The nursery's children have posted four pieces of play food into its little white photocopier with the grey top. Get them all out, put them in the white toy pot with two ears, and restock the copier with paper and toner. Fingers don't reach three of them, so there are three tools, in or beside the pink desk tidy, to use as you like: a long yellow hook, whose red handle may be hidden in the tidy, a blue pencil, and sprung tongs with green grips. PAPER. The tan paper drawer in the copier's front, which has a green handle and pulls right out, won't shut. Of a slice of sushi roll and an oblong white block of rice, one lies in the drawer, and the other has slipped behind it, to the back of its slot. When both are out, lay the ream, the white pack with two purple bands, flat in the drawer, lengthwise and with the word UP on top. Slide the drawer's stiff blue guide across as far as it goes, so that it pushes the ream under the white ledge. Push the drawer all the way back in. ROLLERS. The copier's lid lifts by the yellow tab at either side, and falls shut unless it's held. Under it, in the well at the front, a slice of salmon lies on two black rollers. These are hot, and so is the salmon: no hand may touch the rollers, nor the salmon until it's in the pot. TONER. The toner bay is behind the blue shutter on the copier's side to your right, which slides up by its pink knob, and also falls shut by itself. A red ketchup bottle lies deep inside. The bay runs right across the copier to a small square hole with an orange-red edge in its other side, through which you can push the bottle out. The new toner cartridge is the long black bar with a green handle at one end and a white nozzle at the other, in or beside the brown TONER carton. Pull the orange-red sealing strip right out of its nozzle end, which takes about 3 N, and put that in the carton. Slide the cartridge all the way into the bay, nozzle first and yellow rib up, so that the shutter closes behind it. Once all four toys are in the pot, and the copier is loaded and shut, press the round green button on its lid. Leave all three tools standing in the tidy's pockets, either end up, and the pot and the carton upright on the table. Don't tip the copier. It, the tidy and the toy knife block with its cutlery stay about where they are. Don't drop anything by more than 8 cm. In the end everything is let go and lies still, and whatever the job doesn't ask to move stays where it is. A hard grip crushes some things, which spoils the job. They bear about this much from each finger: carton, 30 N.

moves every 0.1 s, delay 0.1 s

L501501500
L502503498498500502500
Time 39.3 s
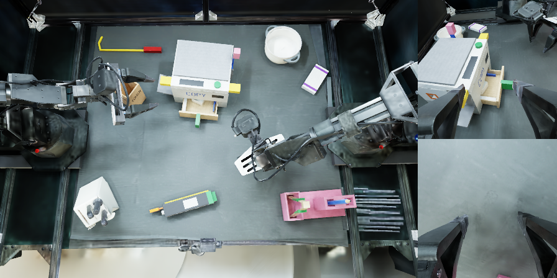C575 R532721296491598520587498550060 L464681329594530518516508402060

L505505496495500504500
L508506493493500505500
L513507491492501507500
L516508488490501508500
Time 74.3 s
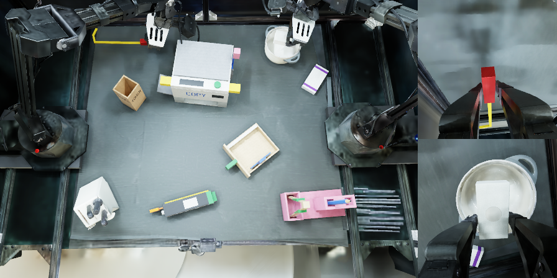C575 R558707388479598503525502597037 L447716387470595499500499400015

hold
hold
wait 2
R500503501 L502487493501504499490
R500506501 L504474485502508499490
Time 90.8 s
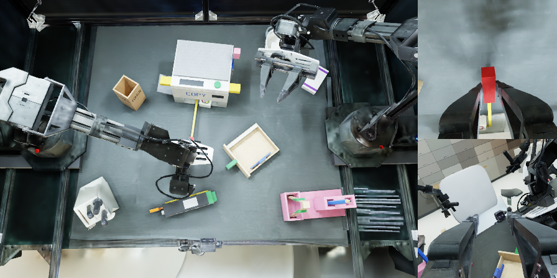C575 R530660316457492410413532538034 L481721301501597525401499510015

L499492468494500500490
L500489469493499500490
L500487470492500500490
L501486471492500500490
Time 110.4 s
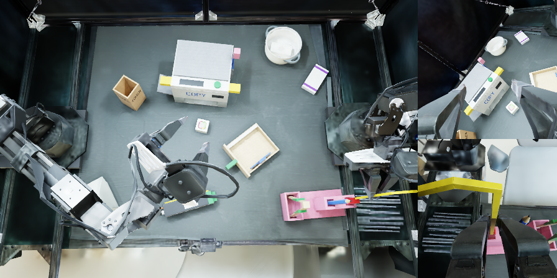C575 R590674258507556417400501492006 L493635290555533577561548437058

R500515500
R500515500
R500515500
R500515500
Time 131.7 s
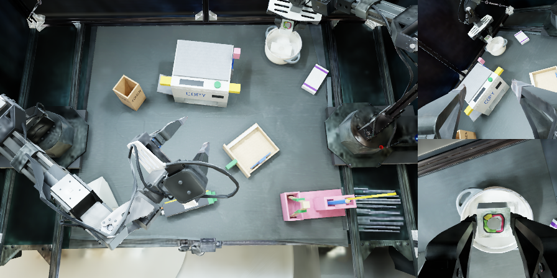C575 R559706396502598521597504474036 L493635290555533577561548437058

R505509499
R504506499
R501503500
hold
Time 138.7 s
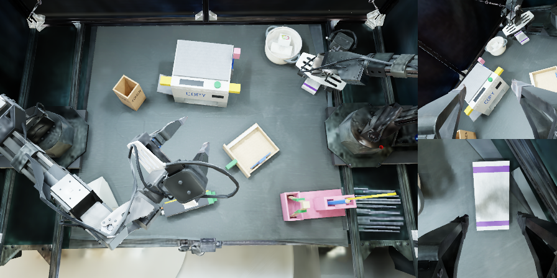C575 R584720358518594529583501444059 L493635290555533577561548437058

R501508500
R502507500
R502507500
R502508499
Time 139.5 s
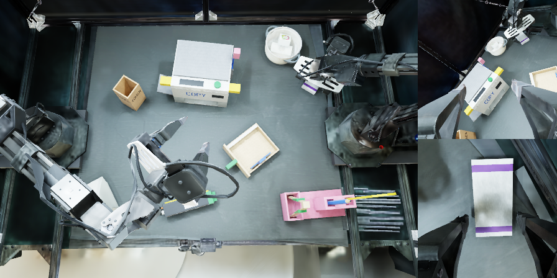C575 R584725358518594529583501444059 L493635290555533577561548437058

R501506499
R502504499
R502502499
hold
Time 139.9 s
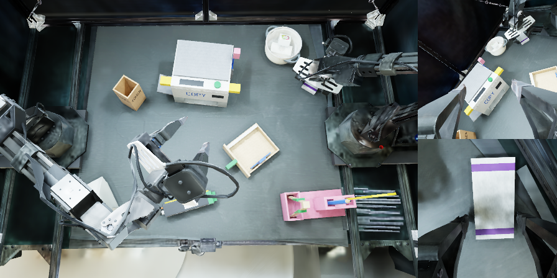C575 R584726358518594529583501444059 L493635290555533577561548437058

hold
R502501499
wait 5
R500499501500500500460
R500499500500500500460
R500500500500500500460
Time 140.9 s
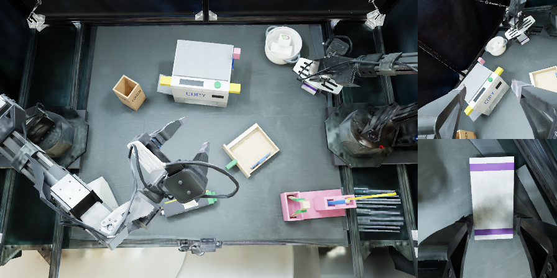C575 R584727358518594529583501444048 L493635290555533577561548437058

R500500500500500500460
R500500500500500500460
R500487500
R500474500
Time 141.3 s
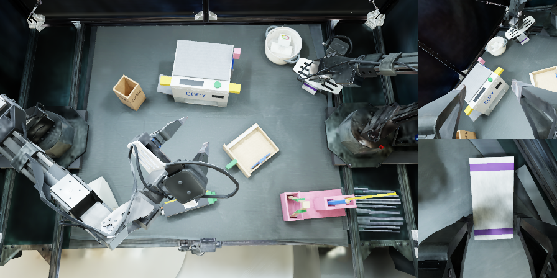C575 R585726357519594528583501444047 L493635290555533577561548437058

R498465502
R497462504
R497475503
R497487503
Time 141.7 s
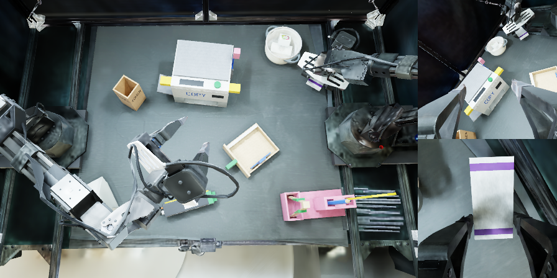C575 R585716357519594528583499444047 L493635290555533577561548437058

R497495504
R496496504
R497496504
R498497503
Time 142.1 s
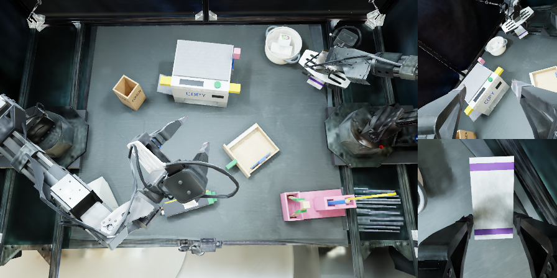C575 R585715357519594528583500444047 L493635290555533577561548437058

R499499502
R498499501
hold
hold
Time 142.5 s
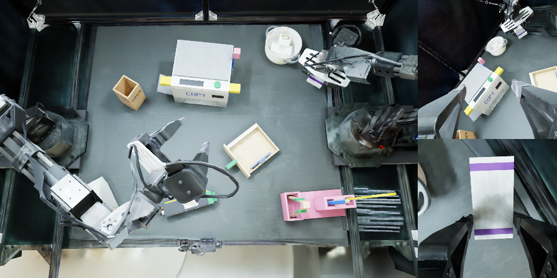C575 R584714357518594528583501444047 L493635290555533577561548437058

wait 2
R490490495495499506490
R481482488490497512490
R476475485487497516490
R474474484485497517490
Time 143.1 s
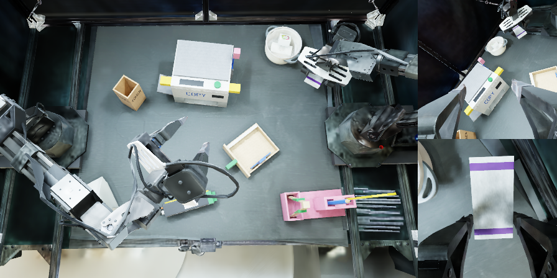C575 R580710355510597521585503447047 L493635290555533577561548437058

R473473483484498518490
R472472484485498518490
R472472483485498518490
R471472483484497518490
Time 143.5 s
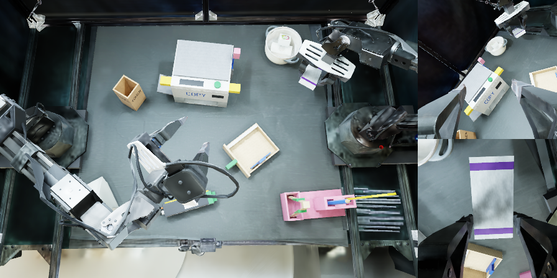C575 R571702348490599502586510450047 L493635290555533577561548437058

R471472483484497518490
R471472484484497518490
R470473483484497518490
R470472483484496518490
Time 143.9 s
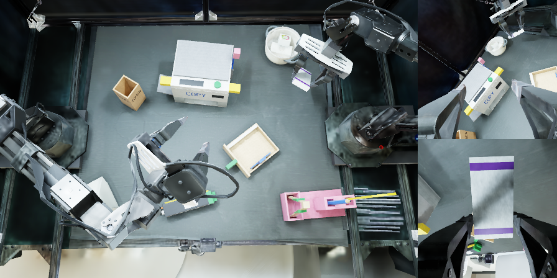C575 R562692342470594482586518452047 L493635290555533577561548437058

R470472483484496518490
R471472484483496518490
R471471484483496518490
R471471484483496518490
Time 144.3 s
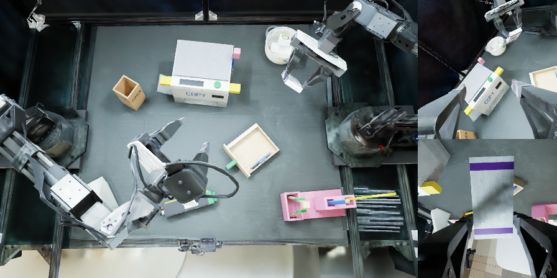C575 R552683335454581463584526453047 L493635290555533577561548437058

R470470484484496518490
R470470484484496518490
R470469484484496518490
R470469483483496519490
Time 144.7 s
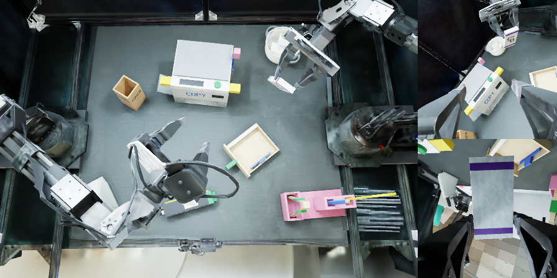C575 R543673329442561446581533451047 L493635290555533577561548437058

R470469481483495519490
R469468480483495519490
R470467481484495519490
R470467481484495519490
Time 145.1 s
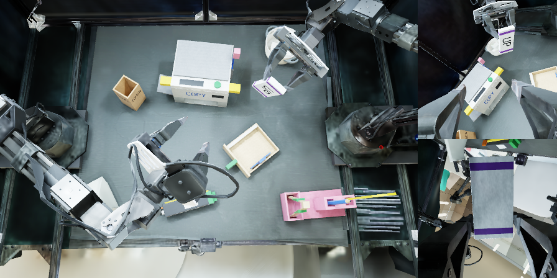C575 R533663323435537433576539448047 L493635290555533577561548437058

R471467482483495519490
R471467482483495519490
R471467482483495519490
R472467482483495519490
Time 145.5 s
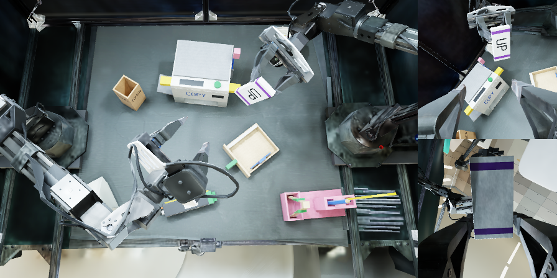C575 R523653316435510425571544445047 L493635290555533577561548437058

R473467483483495519490
R473466483483496519490
R473466484483496519490
R473466483483496519490
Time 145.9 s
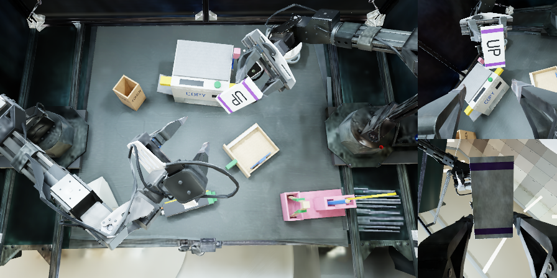C575 R514643310441482422565546440047 L493635290555533577561548437058

R483476489489497513490
R492486495494499507490
R498492500497501503490
R499494502499501503490
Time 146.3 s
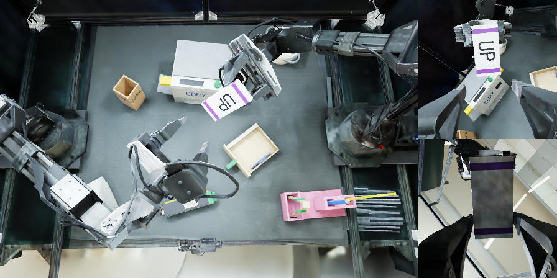C575 R508637306447466422563546437047 L493635290555533577561548437058

R500495501
R500495500
R500496501
R500497500
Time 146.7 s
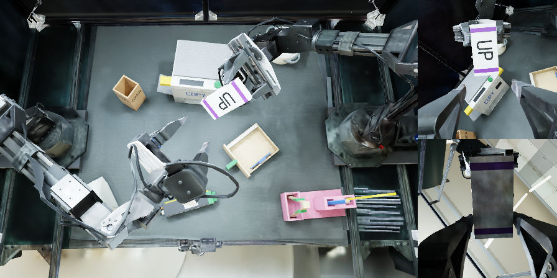C575 R508636306447465423562546436047 L493635290555533577561548437058

hold
hold
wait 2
L507506511
L514512523
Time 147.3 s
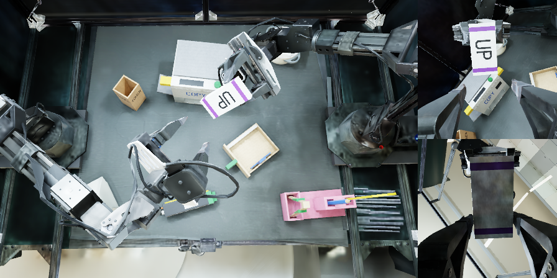C575 R508636306447464423561547436047 L493636290555532577560548436058

L511510523
L511508526
L512507523
L510506518
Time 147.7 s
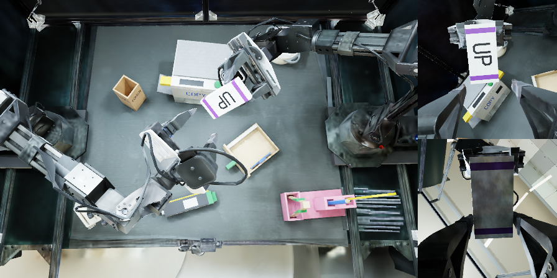C575 R508636306447464423561547436048 L497639297556532577560549436058

L508505518
L507505516
L506504512
L505504512
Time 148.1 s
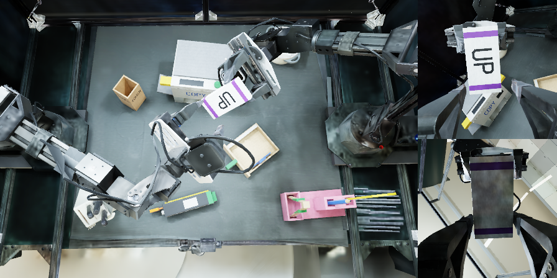C575 R508636306447464423561547436048 L500641301556532576560548436058

L505504511
L505505511
L505505511
L505505511
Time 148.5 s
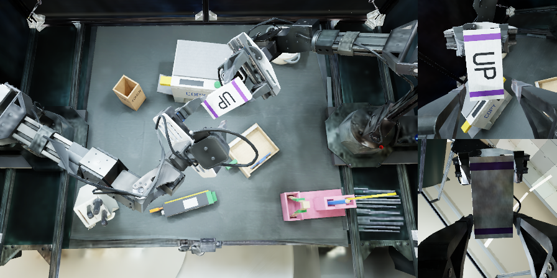C575 R508636306447464423561547436048 L502642304556533576560548436058

L505505511
L505505509
L503505507
L502505505
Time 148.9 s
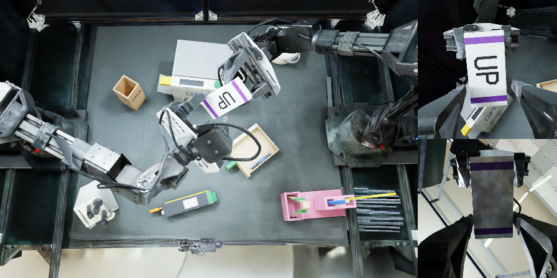C575 R508636306447464423561547436048 L503642306556533576560547436058

L501504504
L501504504
L501504504
L501503503
L501503502
L501502501
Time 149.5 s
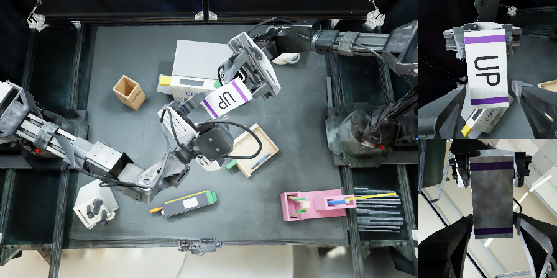C575 R508636306447464423561547436048 L503643307555533577560548436058

hold
hold
hold
L500500500501500499460
L500500500500500499460
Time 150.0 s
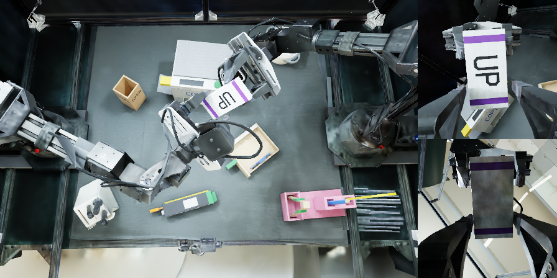C575 R508636306447464423561547436048 L504643307555532577560548437053

L500500499500500500460
L500500499500500500460
L500501499500500500460
hold
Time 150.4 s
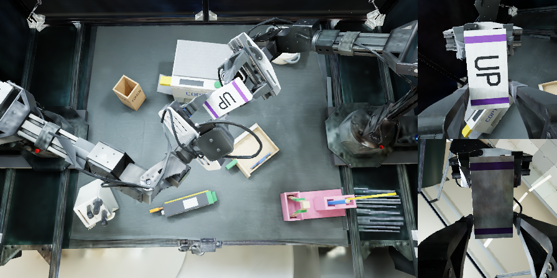C575 R508636306447465423561547436048 L504643307555532577561548437047

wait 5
R500500501499501500514
R500500501499500500513
R500500501499500500511
R501502499
